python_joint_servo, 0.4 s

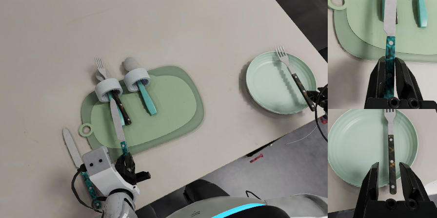R joints 65 -83 -29 5 87 5 22, 198 -417 85, 77 -7 -63, -10 -99 -1, 26. L joints -3 53 -37 -52 -86 20 63, 232 77 56, 73 -26 -63, -10 -96 27, 12. Camera 86 39 675, 34 -14 -93, -38 -92 0
right.servo_j([1.139, -1.450, -0.512, 0.087, 1.521, 0.090, 0.391])
right.gripper.move(0.026)
left.servo_j([-0.054, 0.931, -0.644, -0.907, -1.493, 0.343, 1.106])
left.gripper.move(0.012)

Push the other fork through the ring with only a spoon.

right.servo_j([1.151, -1.459, -0.525, 0.103, 1.527, 0.097, 0.390])
right.gripper.move(0.027)
left.servo_j([-0.054, 0.933, -0.643, -0.909, -1.492, 0.343, 1.105])
left.gripper.move(0.000)
